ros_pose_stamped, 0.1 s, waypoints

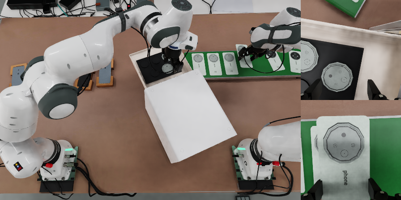R 519 -546 123, 1 12 -99, 2 -99 -12, 73. L 394 -86 263, -7 1 -100, -85 -52 5, 73. Camera -76 3 1047, 35 2 -94, -1 -100 -2
right_pose: {position: {x: 0.5191, y: -0.5455, z: 0.1231}, orientation: {x: -0.998, y: -0.010, z: -0.007, w: 0.059}}
right_gripper: {position: 0.0732}
left_pose: {position: {x: 0.3939, y: -0.0859, z: 0.2626}, orientation: {x: 0.872, y: -0.489, z: -0.033, w: 0.010}}
left_gripper: {position: 0.0735}

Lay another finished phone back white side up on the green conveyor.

right_pose: {position: {x: 0.5167, y: -0.5916, z: 0.0632}, orientation: {x: -1.000, y: -0.006, z: 0.001, w: 0.005}}
right_gripper: {position: 0.0634}
left_pose: {position: {x: 0.4054, y: -0.0753, z: 0.2386}, orientation: {x: 0.877, y: -0.480, z: -0.018, w: -0.010}}
left_gripper: {position: 0.0728}
